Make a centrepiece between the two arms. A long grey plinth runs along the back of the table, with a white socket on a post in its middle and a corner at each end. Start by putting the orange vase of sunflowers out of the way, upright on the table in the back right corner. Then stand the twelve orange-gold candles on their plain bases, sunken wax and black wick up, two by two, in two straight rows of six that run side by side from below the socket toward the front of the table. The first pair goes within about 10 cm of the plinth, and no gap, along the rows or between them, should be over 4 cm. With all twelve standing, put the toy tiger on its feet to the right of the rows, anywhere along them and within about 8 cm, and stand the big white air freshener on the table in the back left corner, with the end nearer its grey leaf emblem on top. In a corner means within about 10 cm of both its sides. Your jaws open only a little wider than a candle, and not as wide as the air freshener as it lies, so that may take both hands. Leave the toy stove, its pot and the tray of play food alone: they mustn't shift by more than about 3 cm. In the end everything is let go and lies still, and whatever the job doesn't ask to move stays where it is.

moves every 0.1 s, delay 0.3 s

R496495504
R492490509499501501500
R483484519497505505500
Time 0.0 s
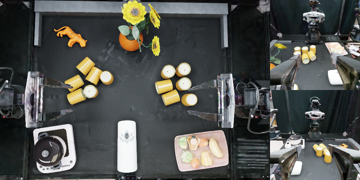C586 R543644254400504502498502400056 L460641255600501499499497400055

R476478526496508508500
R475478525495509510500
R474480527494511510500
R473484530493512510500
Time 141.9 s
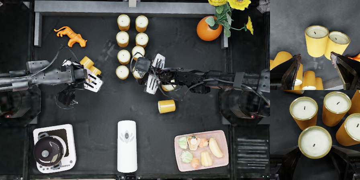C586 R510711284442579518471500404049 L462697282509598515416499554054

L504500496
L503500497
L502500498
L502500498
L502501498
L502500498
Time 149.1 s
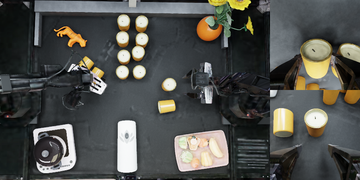C586 R556705270433574500499500400054 L464710281509598516417499556049

R498502503 L499501499
R489504504 L499489499
R480507504 L499477499
R473508504 L501470500500496493490
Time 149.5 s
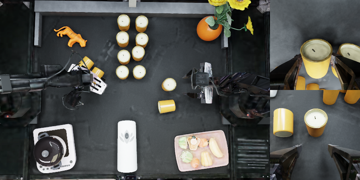C586 R556705271433574500499500400054 L464710281509598516417499555049

R471508502 L508468501500491484490
R471508502 L509473501499487480490
R472508503 L507479502499486481490
R476507502 L507481503498485481490
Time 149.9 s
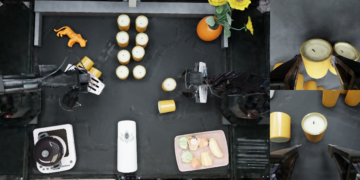C586 R549707272433574501499500400054 L462704280512598515414503551049

R479506502 L506482503497485481490
R486504502 L506482503497485481490
R492502501 L506482504496485481490
R495502501 L507482504495486481490
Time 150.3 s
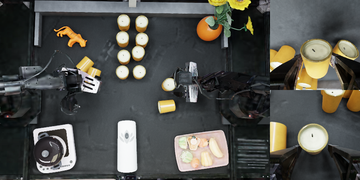C586 R542709272433575501498500400054 L464699279530594516409523535049

R496501500 L509482503494486480490
R496501501500499499460 L511483502493485481490
R497501500500499499460 L512484502492486481490
R496501501501500499460 L514486500491487482490
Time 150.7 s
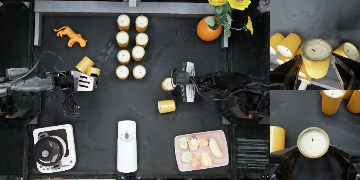C586 R541709272433575501498499400054 L465694278546587517412543518049

R496501502501500499460 L516486500490486482490
R497501501500500500460 L517488499489486483490
R497501501 L518489498488488483490
R497501501 L518491496487489484490
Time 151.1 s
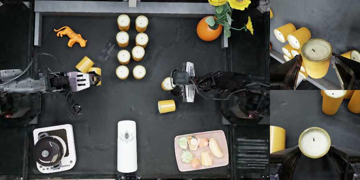C586 R540709272434575501498499400049 L469691277559579517420560497049

R498502501 L518493496486489484490
R498502501 L518494495485489485490
R498502501 L519495495484490485490
R498502501 L519495495484492486490
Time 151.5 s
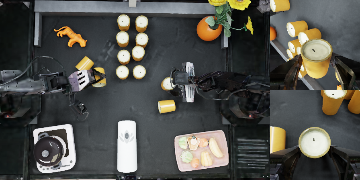C586 R540709272434575501498499400049 L474689275570570516434571476049

R498502501 L518495495485494487490
R498502501 L518496495485494487490
R498502501 L518495496484492487490
R497501501 L518496496483492487490
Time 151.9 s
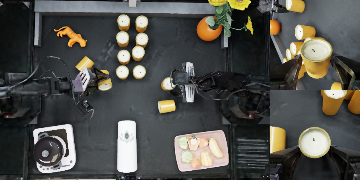C586 R540709272434575501498499400049 L479689272578561511451572452049

R498501501 L518496496482492488490
L518496495481493488490
L518496495481493488490
L519496494481494488490
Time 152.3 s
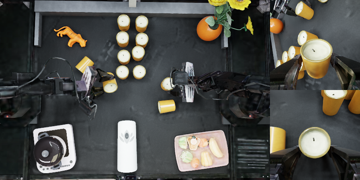C586 R540709272434575500498499400049 L484689271585552508466566433049

L519496494481494488490
L519497495481494489490
L520497496480494489490
L517500497480494490490
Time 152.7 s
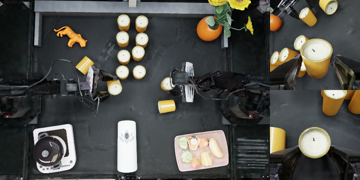C586 R540709272433575500498499400049 L489691268589545504479550416049

L515501498480495490490
L513502499480495490490
L511504500480495491490
L510505501481495492490
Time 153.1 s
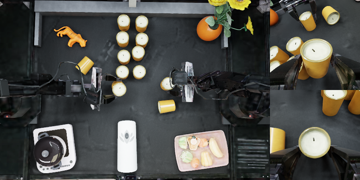C586 R539709272433575500498499400049 L492694266592538501489528405049

L509506502482495492490
L508507503490497493490
L507506504496498495490
L507504505500499496490
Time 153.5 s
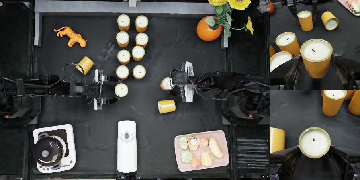C586 R539709272433575500499499400049 L494699265595532498496503400049

L507501505501499496490
L506498505501499496490
L506497505501499496490
L506498504501500496490
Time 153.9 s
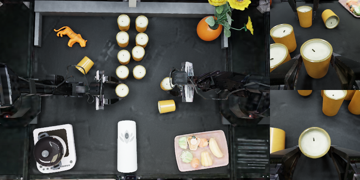C586 R539709272433575500499499400049 L495704265595531497498499400049

L505499504501500496490
L505500504502500497490
L504499505502499497490
L503499505
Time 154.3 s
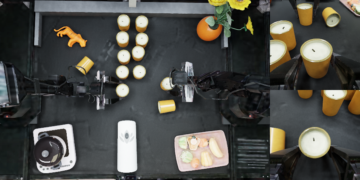C586 R539709272433575500499499400049 L495705265595530497498499400049

L503498505
L502498504
L502498504
L502498504
